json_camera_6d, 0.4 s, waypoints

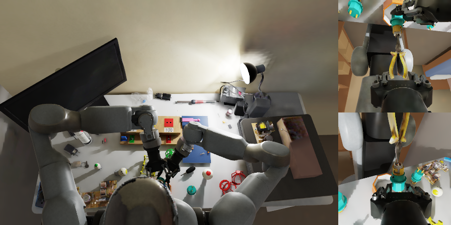R -42 330 1191, -53 81 25, -84 -54 -3, 34. L -31 311 1014, 20 97 13, 97 -21 7, 55. Camera 1305, 2 -44 -90
{"right": {"position": [-0.042, 0.330, 1.191], "rotation": [-0.107, 0.223, -0.969, -0.839, -0.543, -0.032], "gripper": 0.034}, "left": {"position": [-0.031, 0.311, 1.014], "rotation": [-0.092, -0.110, 0.990, 0.975, -0.214, 0.067], "gripper": 0.055}}

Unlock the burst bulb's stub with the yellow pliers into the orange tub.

{"right": {"position": [-0.042, 0.331, 1.191], "rotation": [-0.107, 0.222, -0.969, -0.839, -0.544, -0.032], "gripper": 0.000}, "left": {"position": [-0.033, 0.312, 1.026], "rotation": [-0.098, -0.115, 0.989, 0.975, -0.209, 0.072], "gripper": 0.013}}
